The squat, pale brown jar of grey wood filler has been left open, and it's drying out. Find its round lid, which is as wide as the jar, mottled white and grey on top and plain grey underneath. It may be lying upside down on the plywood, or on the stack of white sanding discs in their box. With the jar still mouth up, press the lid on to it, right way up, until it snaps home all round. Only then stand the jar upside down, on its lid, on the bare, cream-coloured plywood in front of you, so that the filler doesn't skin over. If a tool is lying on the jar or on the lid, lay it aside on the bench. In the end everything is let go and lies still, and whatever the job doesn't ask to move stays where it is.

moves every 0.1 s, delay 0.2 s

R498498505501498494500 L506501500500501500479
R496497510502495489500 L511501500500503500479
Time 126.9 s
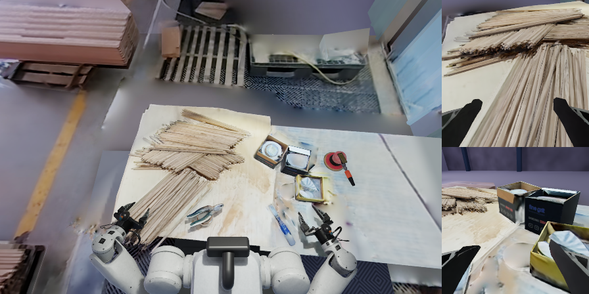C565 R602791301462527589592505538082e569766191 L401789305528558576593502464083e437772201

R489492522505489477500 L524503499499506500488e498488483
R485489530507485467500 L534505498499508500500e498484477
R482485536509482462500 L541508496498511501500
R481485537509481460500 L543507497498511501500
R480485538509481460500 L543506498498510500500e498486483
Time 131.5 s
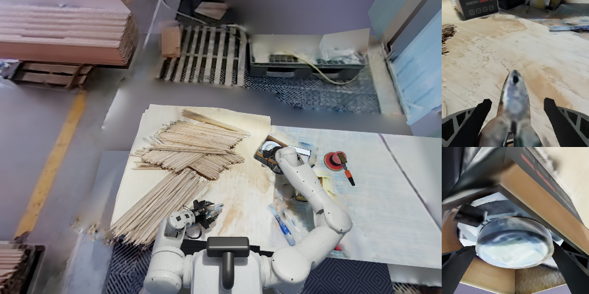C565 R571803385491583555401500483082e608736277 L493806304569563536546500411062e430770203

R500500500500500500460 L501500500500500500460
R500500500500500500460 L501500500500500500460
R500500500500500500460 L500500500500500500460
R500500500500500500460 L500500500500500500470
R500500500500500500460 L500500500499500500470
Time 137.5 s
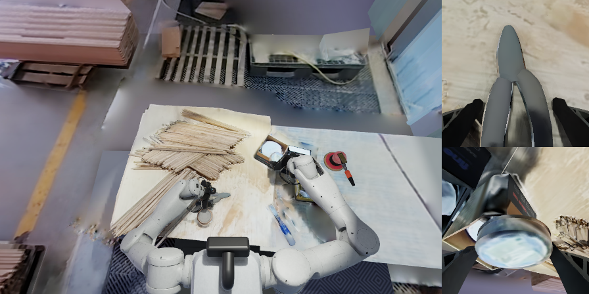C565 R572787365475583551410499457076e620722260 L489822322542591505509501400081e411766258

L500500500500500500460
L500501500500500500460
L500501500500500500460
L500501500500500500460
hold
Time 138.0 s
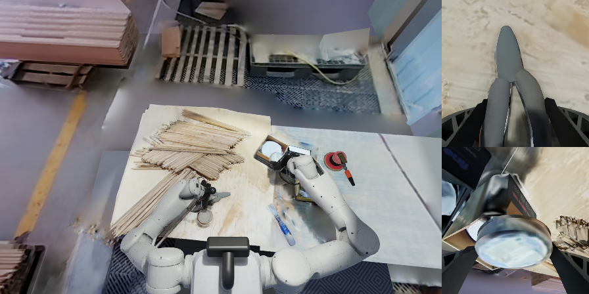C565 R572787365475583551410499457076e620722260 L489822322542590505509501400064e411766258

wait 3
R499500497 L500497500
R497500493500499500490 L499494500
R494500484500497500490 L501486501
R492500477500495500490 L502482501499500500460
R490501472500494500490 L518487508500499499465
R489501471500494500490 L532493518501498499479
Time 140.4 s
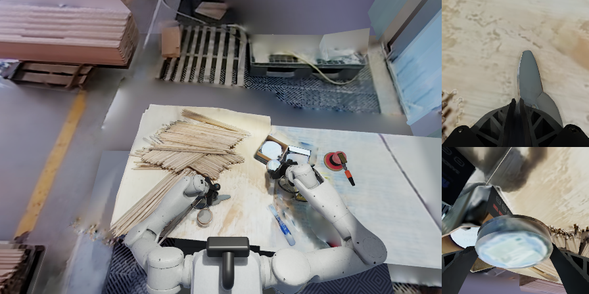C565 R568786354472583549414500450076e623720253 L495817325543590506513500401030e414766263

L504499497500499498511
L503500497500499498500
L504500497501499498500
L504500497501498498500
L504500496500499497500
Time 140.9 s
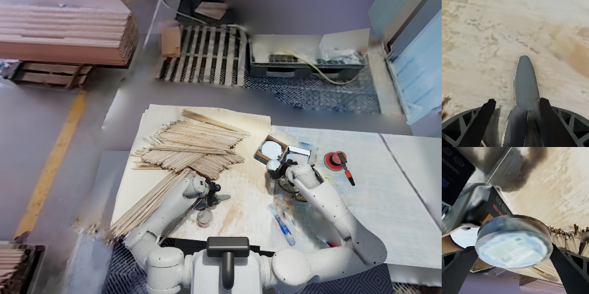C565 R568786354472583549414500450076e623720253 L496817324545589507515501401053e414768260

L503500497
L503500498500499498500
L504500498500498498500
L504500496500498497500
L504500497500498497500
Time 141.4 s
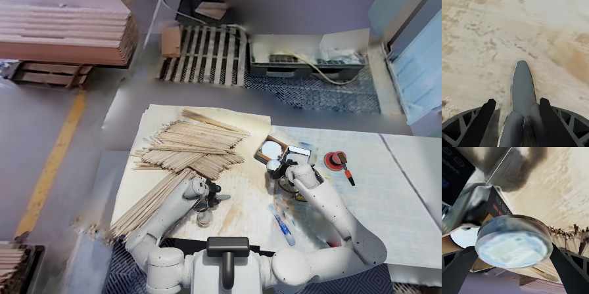C565 R568786354472583549414500450076e623720253 L498817323548587509517500401053e415769258

L503500497
L504501497500499498500
L504501498
L504502497500499498500
L503501498
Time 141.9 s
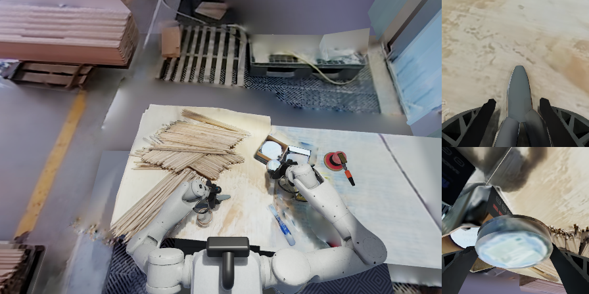C565 R568786354472583549414500450076e623720253 L500817322551586510519500402053e416770255

L502503498
L502503499
L501504499
L501504499e506505494
L501504500e507506494
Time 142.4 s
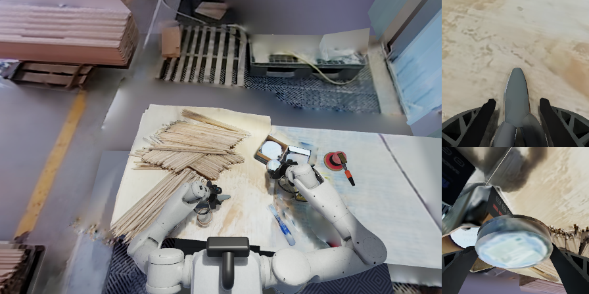C565 R568786354472583549414500450076e623720253 L501818322552585510520500402053e417771254

L503503499
L501504499
L501504499
L501505500
L501504500
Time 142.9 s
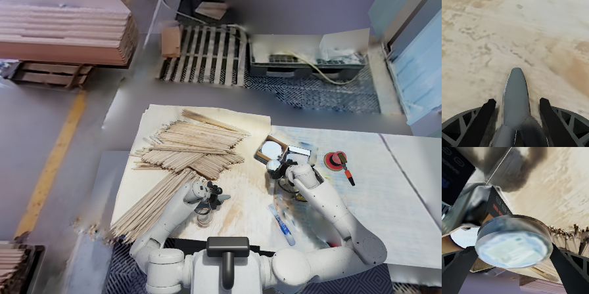C565 R568786354472583549414500450076e623720253 L501820322552585510520500402053e419773253

L501504499
L501504499
L501505499
L501504499e505504494
L500504499e506505494
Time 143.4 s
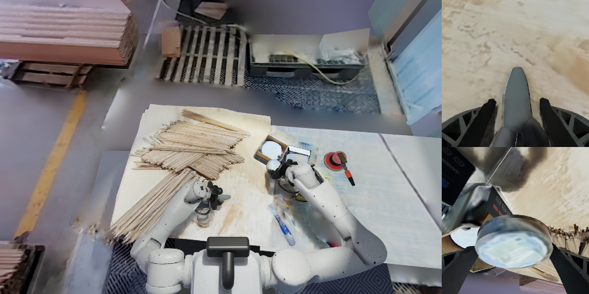C565 R568786354472583549414500450076e623720253 L502822322552585510520500402053e420774252

L501504499
L500504499
L500503499
L500504499
L500504499
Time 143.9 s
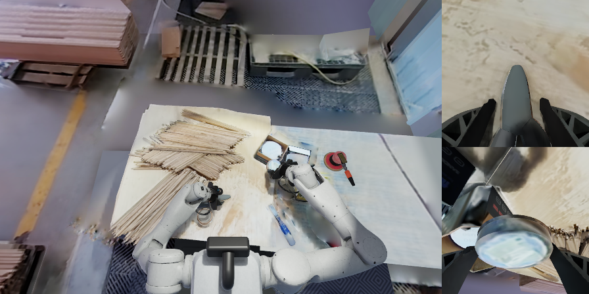C565 R568786354472583549414500450076e623720253 L502823322552585510520500402053e421775251

L500504499
L500504500
L500503500
L499503499
L500500500
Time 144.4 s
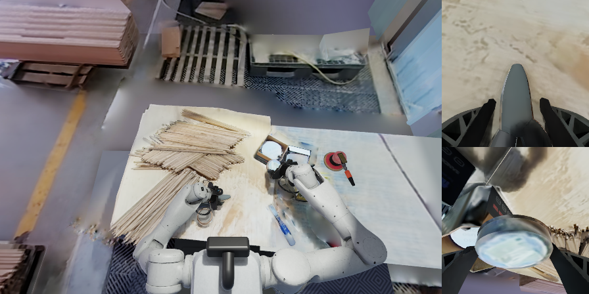C565 R568786354472583549414500450076e623720253 L502824322552585510520500402053e422775251

hold
hold
hold
hold
L500500500500500500460
L500500500500500500460
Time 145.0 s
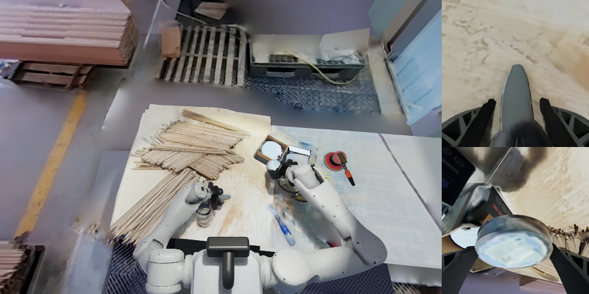C565 R568786354472583549414500450076e623720253 L502824322552585510520500402053e422775251

L500500500500500500460
L500500500500500500470
L500500500500500500470
L500500500500500500470
hold
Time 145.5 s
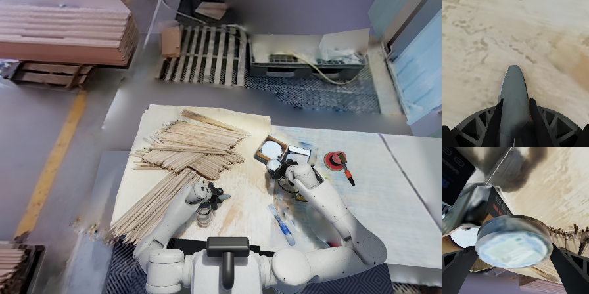C565 R568786354472583549414500450076e623720252 L502824322552585510520500402031e422775251

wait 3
R499500498 L500498500
R499500496500499500490 L500495500
R498500490500498500490 L500488500
R498500485500497500490 L500481501
R497501482500496500490 L509483508
R497501482500496500490 L519488515
R496501481499496500490 L530493520
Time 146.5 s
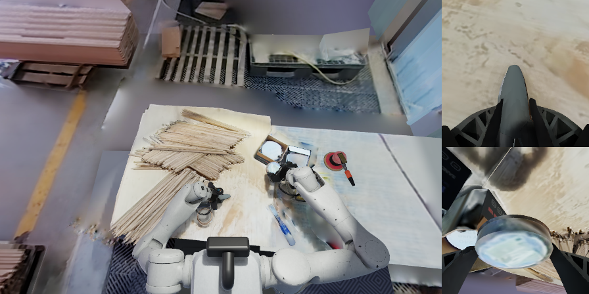C565 R566786349470582548416500446076e623718249 L503820322551585510520499402031e423775254

R496500482499497500490 L535495522
R497500482500497500490 L537495523501499499490
R497501482500496500490 L537495524
R497501481500496500490 L536496524
R496500482500496500490 L536496524
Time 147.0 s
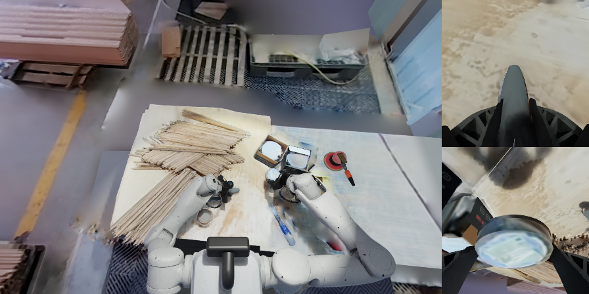C565 R565786340467583545419500441076e624715242 L519819331551585510521499402031e434776264

R496501481499496500490 L530501519e533501513
R496501482499497500490 L524507514e530503505
R497501482500497500490 L516510507
R497500482500496500490 L509510503
R498500487 L504506502
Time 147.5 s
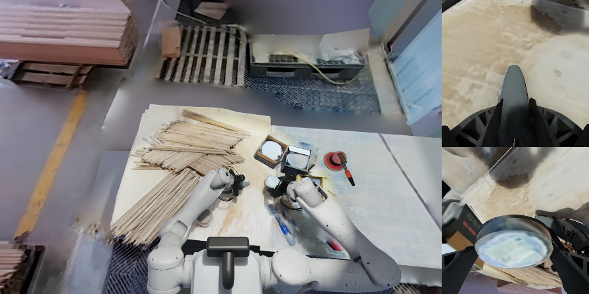C565 R563786331464583543423500436076e625713236 L531822339551585511521500402031e447776271

R498500492 L502503500
R499501496
Le504503496
Le504502496
hold
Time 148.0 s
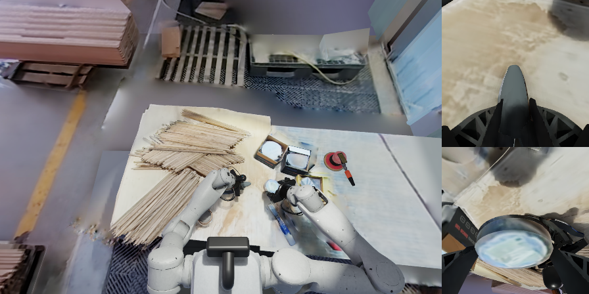C565 R562786327463583542425500434076e625711233 L532824340551585511521500402031e449776270

hold
hold
hold
L500500500500499500540
L500500500500499500540
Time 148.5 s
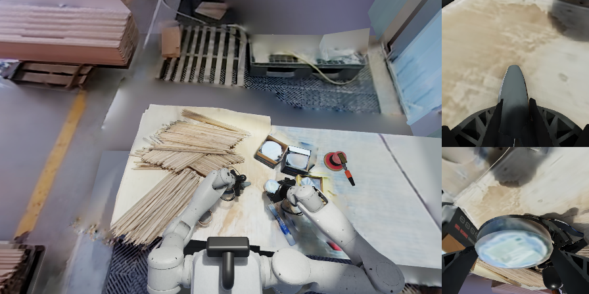C565 R562786327463583542425500434076e625711233 L532824340552585511521500402031e450777270

L500500500500500500540
L500500500500500500526
L500500500500500500511
hold
hold
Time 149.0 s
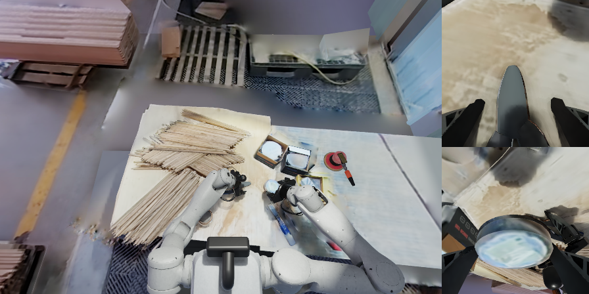C565 R562786327463583542425500434076e625711233 L532824339552585511521500402081e450777269

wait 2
L500499500
L500498500
L498489500501499498500
L497481500501499497500
L487474497501495493500
L479469495501492489500
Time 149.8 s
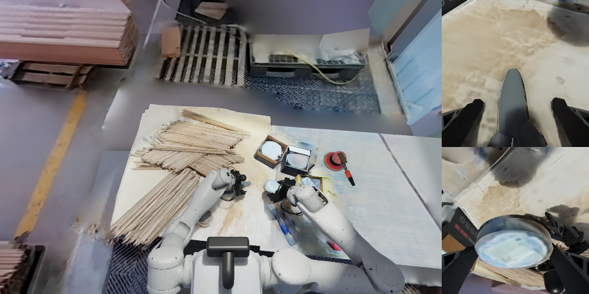C565 R562786327463583542425500434076e625711233 L532820339554583512522500402081e449778265

R497500499500498500490 L461473489500484481500
R494500498 L448477485499478474500e496519419
R478503493500492501490 L441484480496475473500e509514412
R463505487500487501490 L444484479494475472500
R448507481501482501490 L449484481492477473500
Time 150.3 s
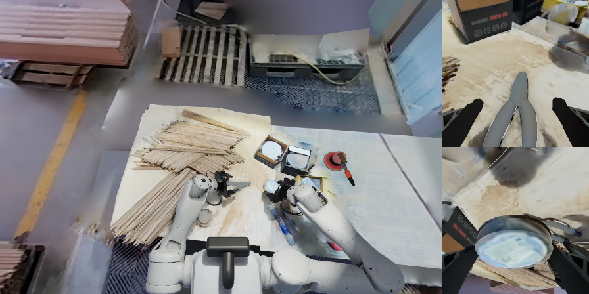C565 R559787326461583540428500431076e625713236 L513804336574560531547487413081e445782245

R441508478501480501490 L451487483489478474500
R437508476500480502490 L457487484485481475500
R438508476500481501490 L459489486481483475500
R439508474500483501490 L464489488479485475500
R439507474500486500490 L467491488476487475500
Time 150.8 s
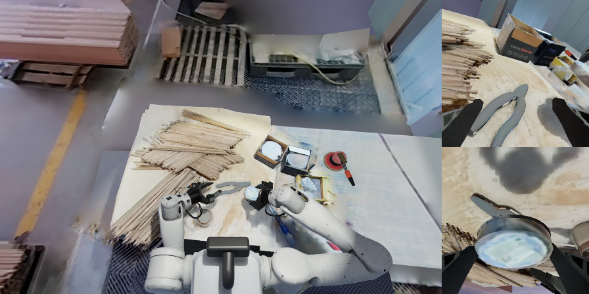C565 R530791317449582527454500411076e623720249 L490795329581533548558443441081e451782220

R464504483500492500490e488523523 L480495494486492486500
R463502482500494500490e485526522 L477499487479493483500e420478471
R453505479500494499490 L470498482472491476500e425471470
R438503469499493501490 L463496480466488470500e432466469
R441504470499496500490 L458495478462487466500e439463469
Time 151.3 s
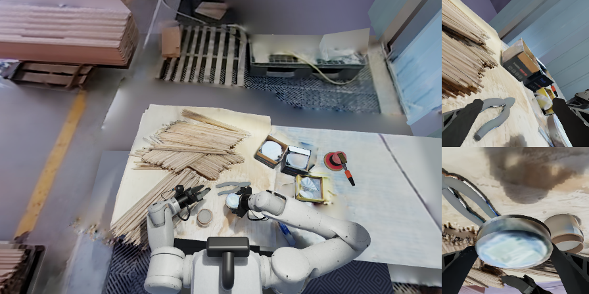C565 R506794308446582519468501405076e614733266 L479789328581521555545417466081e439778213

R442504469499496499490e452525543 L455493477459486463500e446460468
R444505470500496499490e447517543 L451492476456485460500e443452468
R463513482501497499490 L453492476457485461500e440444470
R478522488 L455493476458486462500e440438473
R491521495 L466498480466490471500e449445481
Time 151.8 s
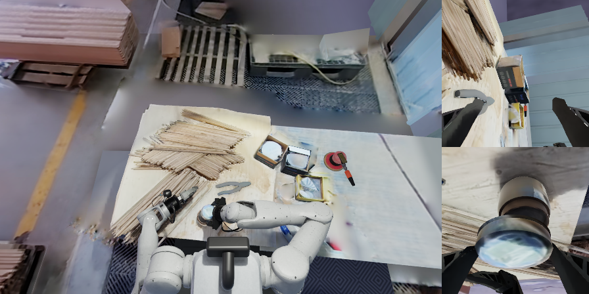C565 R479797295446582515473500404076e596746284 L465785324578513562512401505081e422767205

R495514495e493490512 L478501484475494480500e461456489
R498506499e497486512 L491505489486498491500e478474495
R500501502 L499505494496501499500
R499500501 L501502498
hold
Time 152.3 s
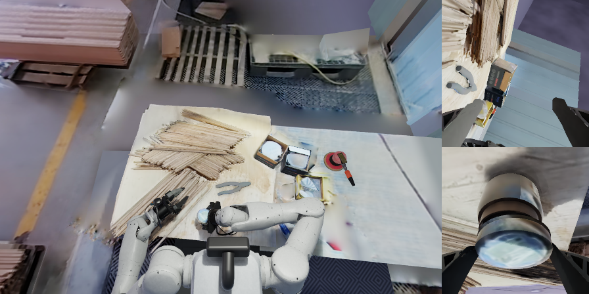C565 R476803294446583515473500404076e591746288 L456784319575513565485408535081e408753200

hold
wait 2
R500503503
R501506504
R502508503e499487508
R502508502e498484511
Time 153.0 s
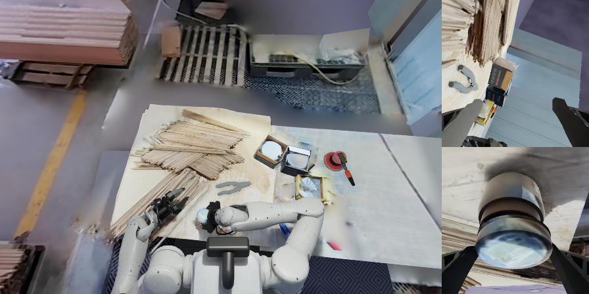C565 R476804294446583515474500404076e591745289 L456784319575513565486408535081e408753200

R502508502
R501509500
R500505500
R500505500e496489508
R500505500e496487509
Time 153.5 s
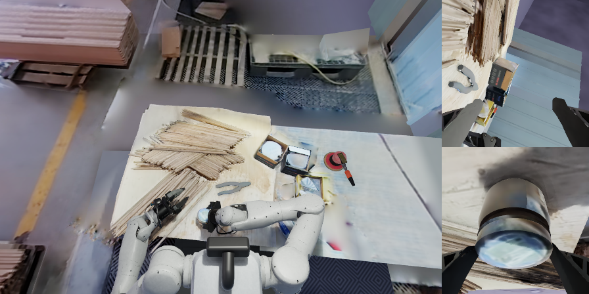C565 R476807295446583515473500404076e590742291 L456784319575513565486408535081e408753200

R501505500
R501506500
R502508500
R502509500
R503507500e497495504
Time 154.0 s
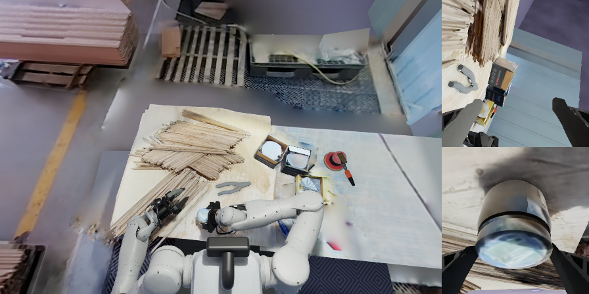C565 R476809295445582515474501403076e589739293 L456784319575513565486408535081e408753200

R502504499e497494504
R503504499
R502504499
R502504499
R503504499
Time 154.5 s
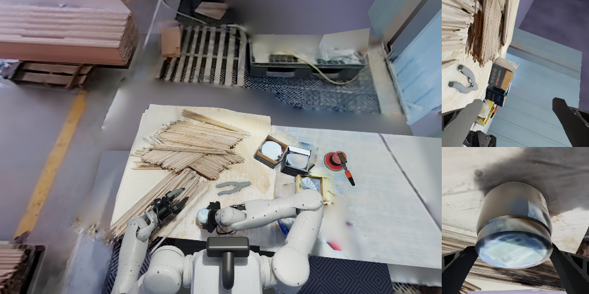C565 R476810295445582515474500404076e589737294 L456784319575513565486408535081e408753200

R503504499
R503504499
R503501499
R503498499
R503490499
R501482500 Le490490502
R501477506497504505490e511487498 Le488488503
R503478511494508510490e522488490 L500503498
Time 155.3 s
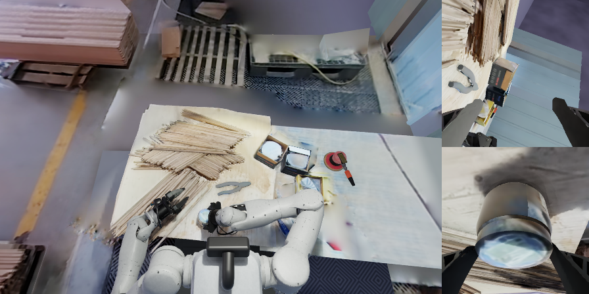C565 R477807294447584514473500404076e592736292 L456783319575512565485407534081e407752200

R510483518489514515490
R512485521485519519490
R516488524484521520490 L500499501e490490503
R515489523484520520490 L501499501e488488504
R516490524483520520490 L510502498
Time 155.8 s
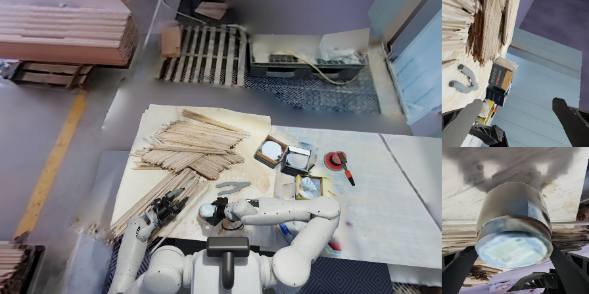C565 R481799302429568515454470416076e604733283 L456784319575512565485408535081e405750201

R515489524483521521490 L516501499
R516489524484521520490 L526499500
R516489523484520520490 L532499501
R516489523483520521490e510507476 L536498500e503506502
R516489523483520521490e507509478 L536498500e503507503
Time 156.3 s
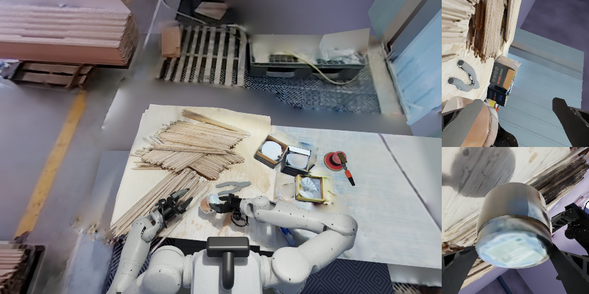C565 R489793313414544527449430450076e614735268 L465785318575514564486408536081e405750202

R516489523484520521490 L531498500
R516489523484520520490 L526497501
R515490522484519519490 L515497501
R514489521485518519490 L507497501
R510491515490513514490
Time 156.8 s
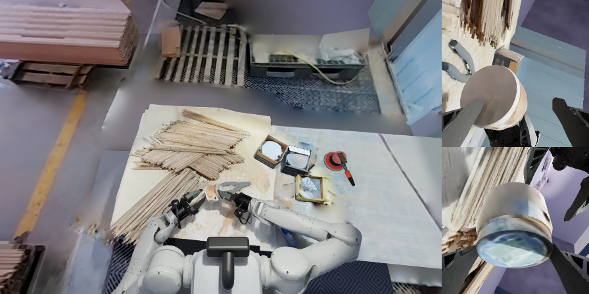C565 R498789324416522549470405491076e616737260 L479786317576514564486408536081e407753202

R507493510494509509490
R503495505497504505490
R500495502
R499496500
R499496501
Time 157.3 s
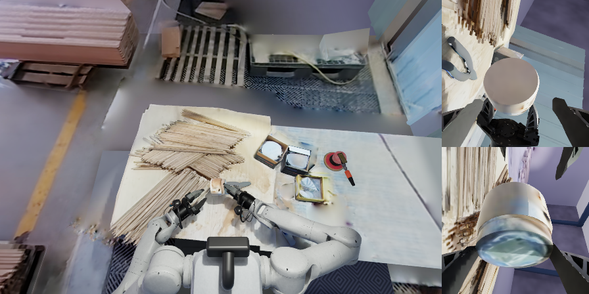C565 R501787329420516558484401505076e616739258 L479786318575513564486408536081e407754202

R499496501
R499496501
R499498500
hold
hold
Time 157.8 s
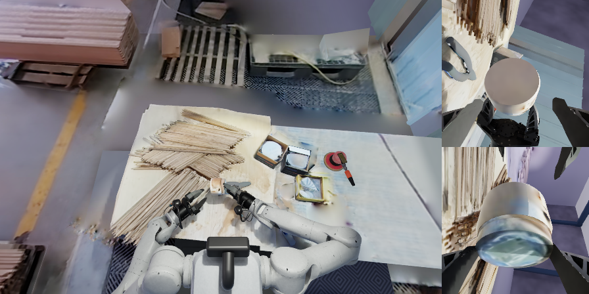C565 R501786329420516558484401505076e616739258 L479785318575513565486408535081e407754203

hold
L503501502
L505502505
L512504511499500499500
L517506516
L520504517499500498500
L519503518
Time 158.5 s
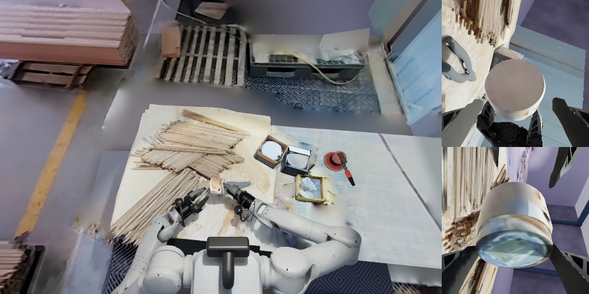C565 R501786329420515558484401504076e616739258 L484787321575513564485408536081e408758206

L516502515
L512501512
L510501510
L510502510
L507502507
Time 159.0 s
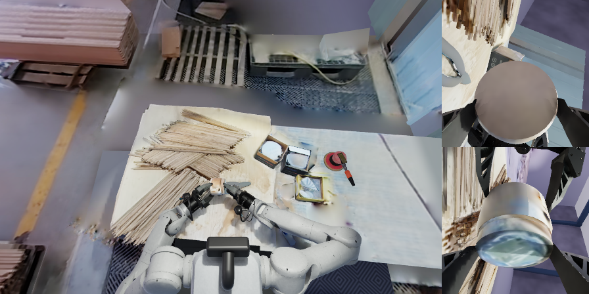C565 R501786329420515558484401504076e616739258 L491788327575513564484408537081e412765212

L505501504
L502501502
hold
hold
hold
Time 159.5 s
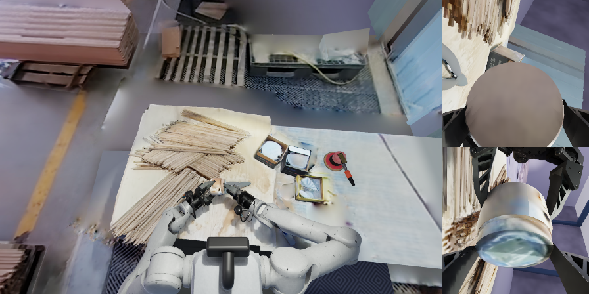C565 R501786329420515558484401504076e616739258 L494788330575513564484408537081e414767215

hold
L500501500500500500460
L500501500500500500460
L500501499499500500460
L500501499499500500460
L500501500500500500460
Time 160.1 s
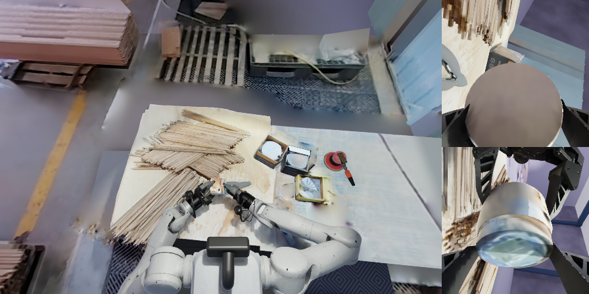C565 R501786329420515558484401505076e616739258 L494788330575513564484408537078e414767215

hold
hold
hold
hold
R500499500500500500514
R500499500500500500507
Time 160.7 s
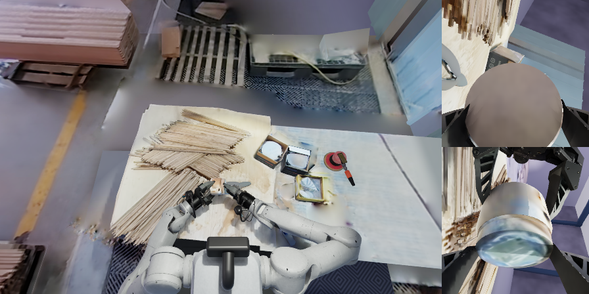C565 R501786329420515558484401505076e616739258 L494788330575513564484408537078e414767215

R500499500500500500506
hold
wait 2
R503500499
R505500497
R511499493
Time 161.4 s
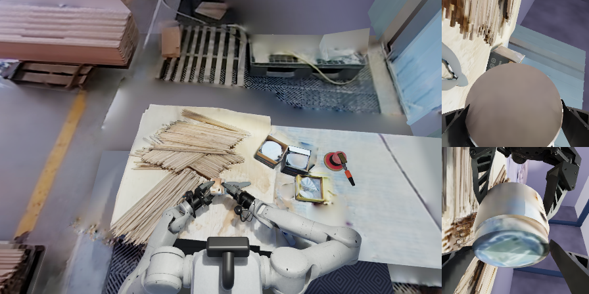C565 R501786329420515558484401504083e617738257 L494789330575513564484409537078e414767215

R516499489
R531500491 L498502500500500501490
R543500494 L498502500
R558505500 L503498496506505505490
R565507503 L506499493511509510490
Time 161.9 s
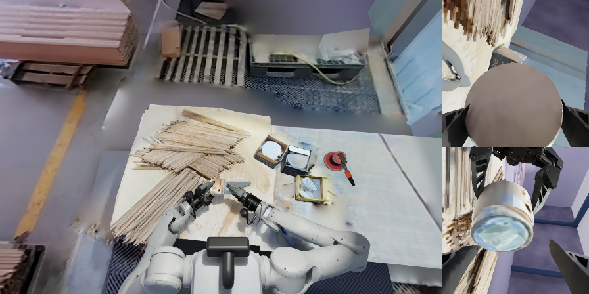C565 R512782325419513558486401503082e621731250 L493790329575514564485409538078e413767215

R561507506499502498500 L507502490515513516490
R554506506 L509503487519516520490
R534506503 L510504486520517522490
R520507502499501497500 L510505486520518521490
R507505499 L510503486521518521490
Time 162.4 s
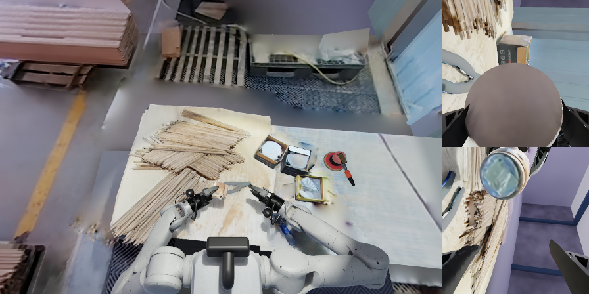C565 R537782326420514558486401503082e624720241 L497793323584522550520402510078e408764220

R505505500 L509503487521517521490
R503506500 L511502485520518521490
R503506500 L511503485520518522490
R503506500 L510502486521518521490
R502504499 L510502485520518521490
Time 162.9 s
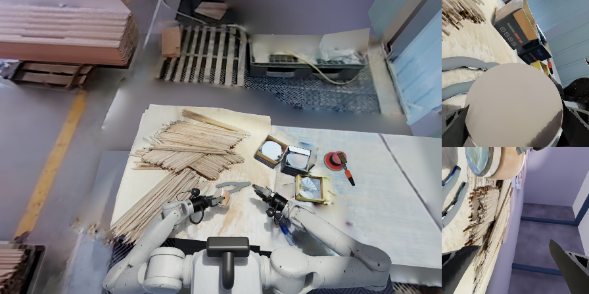C565 R538783326420514558485401503082e624719240 L500796317586537536549418469078e402760227

R501503499 L510504485520518522490e492493516
R501503499 L511503486521518521490e494495517
R501502499 L511503486520518520490
L510503486519517521490
L508508490517515517490
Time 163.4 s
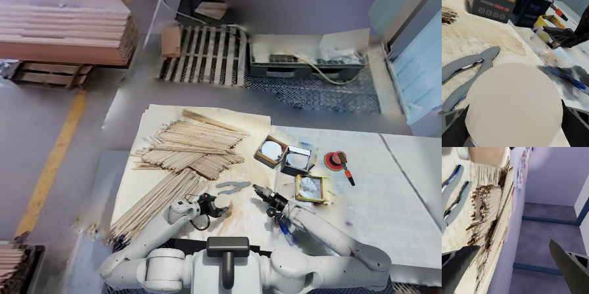C565 R539784326420515558484401504082e624719240 L505801308576560527555464425078e398756236

L507511494515513514490
L504519497510509511490
L503520499508507507490
L502516500505504504490
L501511500503502503490
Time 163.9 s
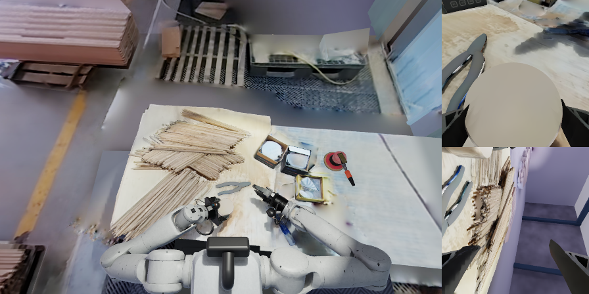C565 R539784325420515558484401504082e624719240 L507808305566570528544495410078e397756242

L502504501
L502500501
L501498501
L501498501
L501498501
